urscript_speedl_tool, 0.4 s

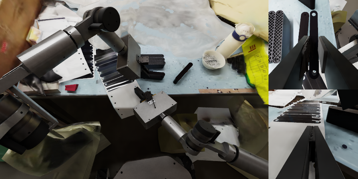R 53 536 255, -50 39 78, 85 1 53, 0. L 82 488 317, 59 81 -2, -3 0 -100, 15. Camera 555, 6 90 44, 100 -7 0

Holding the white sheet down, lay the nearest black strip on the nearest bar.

speedl(in_tool([0.000, 0.000, 0.000, 0.00, 0.00, 0.00]), a=5) # right
rq_move(255) # right
speedl(in_tool([0.005, -0.050, 0.014, 0.00, 0.02, 0.00]), a=5) # left
rq_move(213) # left
